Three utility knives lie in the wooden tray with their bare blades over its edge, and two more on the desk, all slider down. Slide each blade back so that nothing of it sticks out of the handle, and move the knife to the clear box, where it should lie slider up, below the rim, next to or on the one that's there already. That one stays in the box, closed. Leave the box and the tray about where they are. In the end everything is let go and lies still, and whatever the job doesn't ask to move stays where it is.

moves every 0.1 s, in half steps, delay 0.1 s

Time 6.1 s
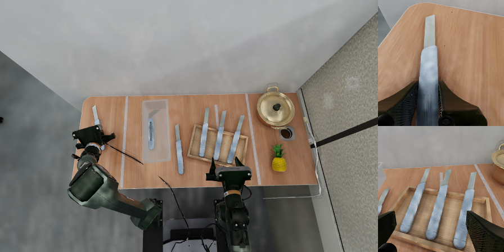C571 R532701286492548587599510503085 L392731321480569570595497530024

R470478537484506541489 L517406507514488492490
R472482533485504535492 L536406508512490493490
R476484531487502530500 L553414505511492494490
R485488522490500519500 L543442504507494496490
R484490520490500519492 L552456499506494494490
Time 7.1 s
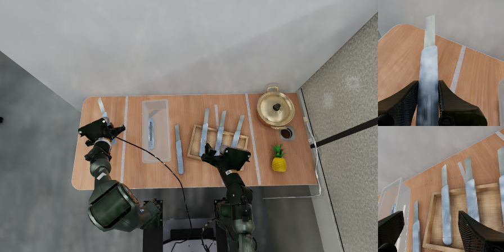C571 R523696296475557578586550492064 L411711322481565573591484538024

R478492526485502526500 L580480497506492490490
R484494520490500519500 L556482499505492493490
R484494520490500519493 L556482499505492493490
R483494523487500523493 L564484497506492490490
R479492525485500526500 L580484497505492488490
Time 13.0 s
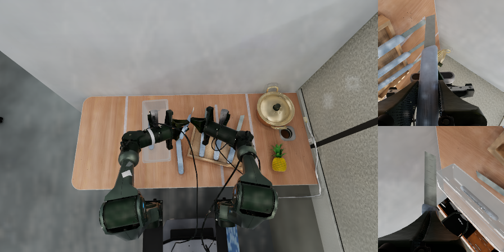C571 R500696324422535552493578437000 L497688316583537542505421560024

R487496493 L506498494
R487490480 L508498493
R484484470 L508496493
R481472456 L508498493
R476462447 L506500494
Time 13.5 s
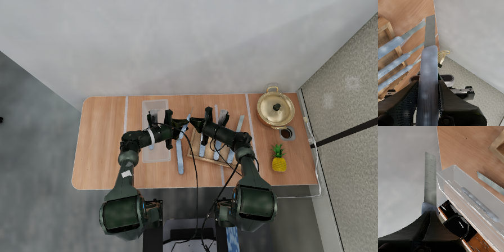C571 R500695324424536554493578438000 L496688316582538543505420560024

R473458437502494499500 L505500497
R468456433503490501500 L502504499
R466454430503490501500 L502504499
R466454430503488501500
R466454430503488501500
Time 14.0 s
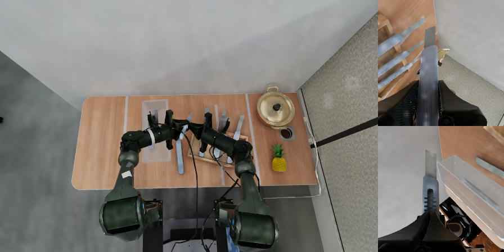C571 R498688316426536556491578438000 L497688315583537542505420560024

R468454429501488502500
R467452431501490502500
R467452431501490502500
R471458443501490502500
R474466453501490502500
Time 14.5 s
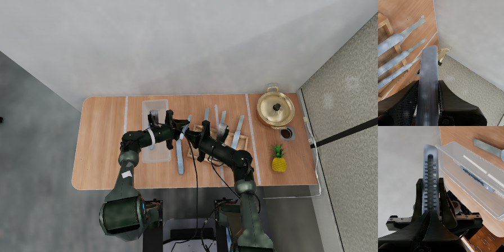C571 R495679305426537556492578438000 L497687315583537542505420560024

R479476466503490501500
R482480471503488501500 L498504501
R491490484504488503540 L496504502
R501498493504488503540 L496506505
R503502496505488502528 L496506505
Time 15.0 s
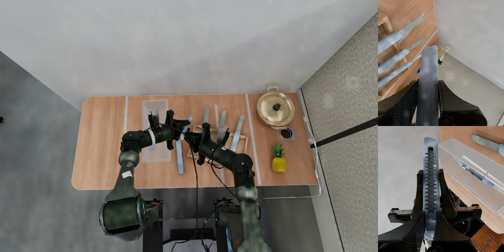C571 R495677302426537556492578438011 L498687315584536541505420560024

R503508510504494500508 L492504507
R500512516 L489504506
R492508514 L489504506
R487504509 L491504505
R486504508 L494504506
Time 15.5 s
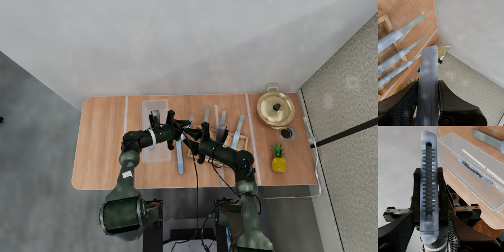C571 R494678303422535552494578438039 L499687315584536541506420560024

R487504509 L495504503
R487504509
R490504507
R495502507
R498502505503502496461
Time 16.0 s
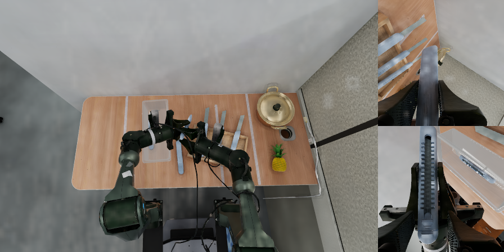C571 R491679303422535552494578438039 L498688315583537541505420560024

R501502506501502497461
R502502504501502497476
R502502504501502497477
R502504504501502497477
R502504504
R504502503
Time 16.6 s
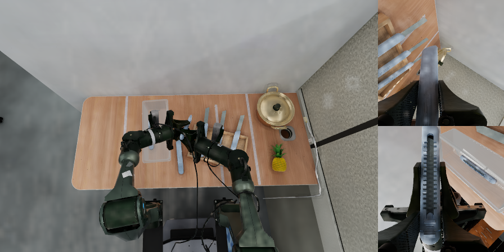C571 R490679304422535552494578438023 L498688315583537541506420560024

R504502503
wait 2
L501498502500500500524
L501498502500500500524
L500498500500500500518
R497498495
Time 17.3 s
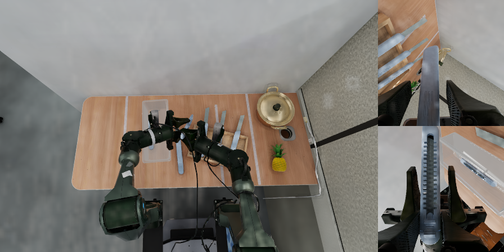C571 R491679304423535554494579439023 L498688315583537541506421560045

R495498496
R495498496
R495498496
R511498494502490487490 L487500505501488502500
R525498491505484477490 L474500507501476502500
R519502492506482469490 L447504506501468502500
R507510496503482469490 L427506503498466501500
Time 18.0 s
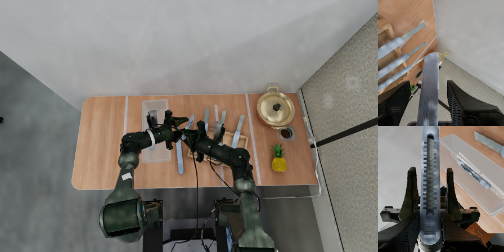C571 R492679303423539550501580440023 L496688316581538545504420560046

R497514499503486471490 L421508502498468501500
R488518502502486474490 L419508498498472501500
R481522506504486473490 L417508493498472501500
R481522511504488473490 L416508491500474500500
R478524514505488472490 L418508488501478502500
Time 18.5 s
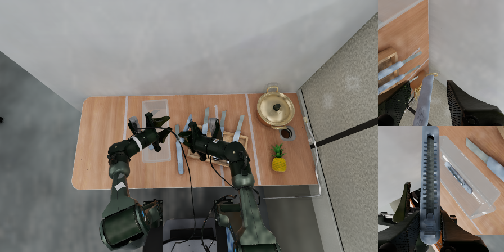C571 R490682302426555540528578445023 L477689318566538565488421560046

R476524515505488472490 L422508486501480502500
R475526516508488473490 L423506485499482503500
R473526517508490473490 L424506482498480501494
R470526516508490473490 L424506482500480500494
R470526516508490473490 L425506484500480500500
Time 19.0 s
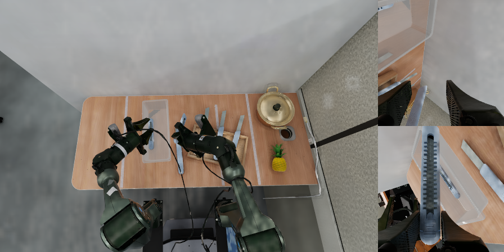C571 R485687302433566533548573451023 L460690317553539575478421557044

R469524519508488473490 L425506484500480500500
R469524519510488472490 L422508483498480501500
R469524519510488472490 L421508484498480501500
R469524519511490474490 L421506484500478500500
R469524519511490474490 L420504482500478500500
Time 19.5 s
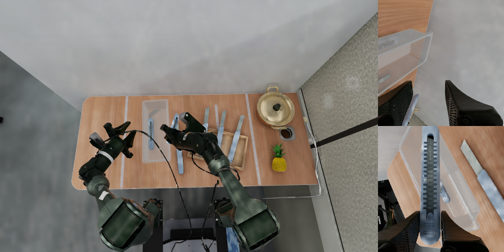C571 R478693303444578527567562460023 L441690314537540584468421552041

R468522517511488474490 L421504481502478499500
R468520517511488474490 L420500478502478499500
R470520516511486474490 L422500474504476498500
R470522512509486475490 L424498473504476498500
R469524510510484472490 L427496471506472494500
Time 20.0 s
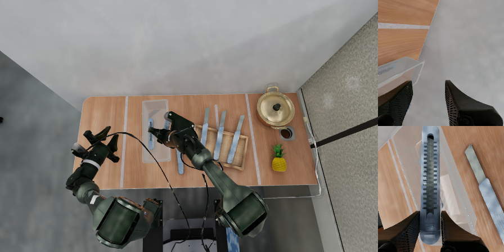C571 R471700305459587526584548473023 L421691309518540590458421544041

R469524510509484470490 L435494472508470493500
R475518509507488476490 L449494478508474493500
R475518509510486472490 L474500487504484495500
R475518509509484470490 L492506493503492496500
R481514506507488476490 L501508497
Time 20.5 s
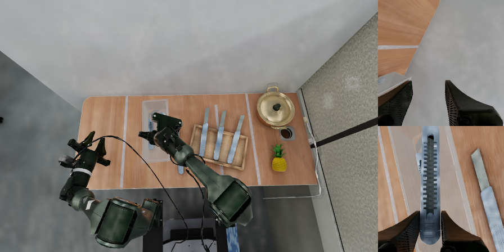C571 R465705306474593525594530486023 L410689305504536593449420533041

R485512506507488476490 L504506498
R488512507507488476490 L504506498
R486510508509486475490 L504508498
R489506506507490483490 L502506499
R494506506506492485490
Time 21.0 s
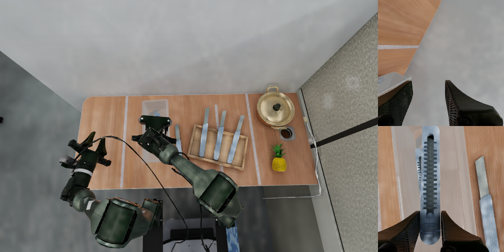C571 R462709306489596527599512497023 L410690305503536593448421532041

R496510505505492484490
R494512506503490480490
R494512506503488480490
R496506505502492487490
R498500505503496494490
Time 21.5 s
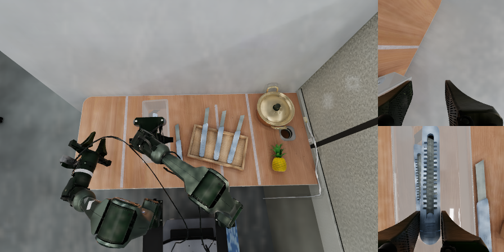C571 R461711306499596527600500504023 L410690305503536593448421532041

R498498505
R497496504
R496496505
R496498505
R497498504
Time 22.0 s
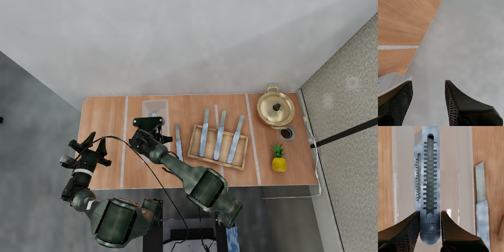C571 R461711306500596527600498505023 L410690305503536593448421532041

hold
hold
hold
R497530499
R493558499
R493582499
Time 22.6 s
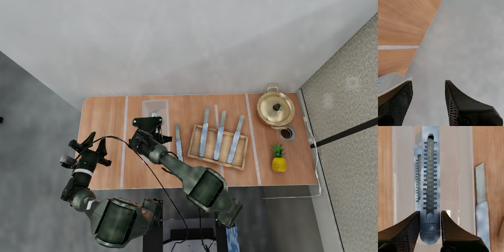C571 R461712307501596528600498506023 L410690305503536593448421532041

R493594499
R496572500
R496546500
R496524500
R497514499
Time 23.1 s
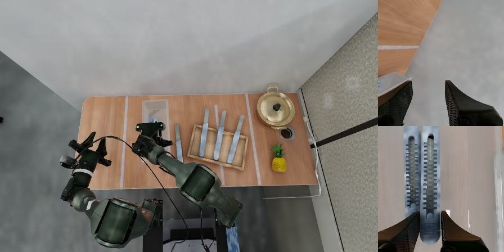C571 R460727306502596528600497505023 L410690305503536593448421532041

R499510498501498502514
R499508498
R499506498
R501506497499500503491
R502506499498500501490
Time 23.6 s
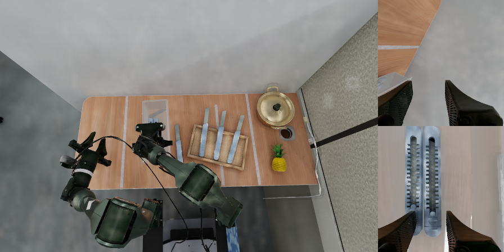C571 R460728307501596529600498506034 L410690305503536593448421532041

R502506499500500500494
hold
hold
hold
R500488500
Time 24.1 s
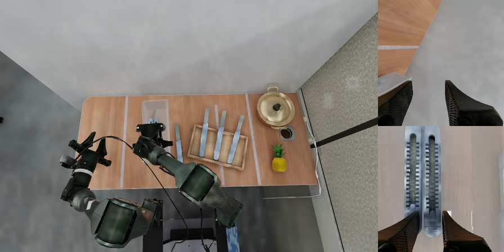C571 R460729306500596529600498506026 L410690305503536593448421532041

R500476500
R504450500
R504424503
R500410500507496512516
R497410499514490522516
R523422501520486528508
R549436505521484530500
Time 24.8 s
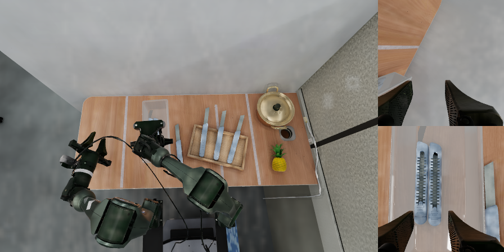C571 R461716306494594533600503509041 L410690305503536593448421532041

R550452509518488524500
R558464510520488523500
R565472506521488525500
R569476506521488525500
R571478500523488526500
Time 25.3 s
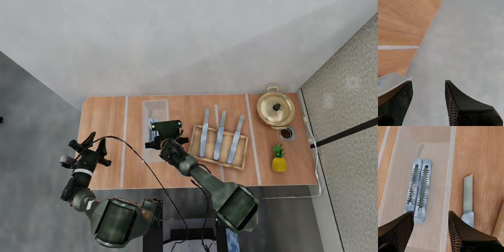C571 R472709307477588542597516518041 L410690305503536593448421532041

R571480496527488529500
R553482496522490524500
R541484491525494521500
R536486487528496519500
R529494478531500515500
